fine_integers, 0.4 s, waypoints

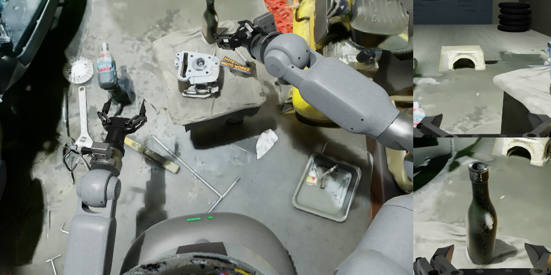R 711 -100 474, 72 36 -59, 45 -89 1, 82. L 541 207 388, 95 -15 -28, -15 -99 2, 97. Camera 122 -8 1252, 31 -2 -95, -5 -100 0
71056,-10036,47442,-25664,-6197,-13003,8196,54073,20680,38792,24241,-1572,18193,9660

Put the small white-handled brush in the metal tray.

68421,-14727,45031,-27240,-7385,-10198,3067,54073,20680,38792,24241,-1572,18193,9660
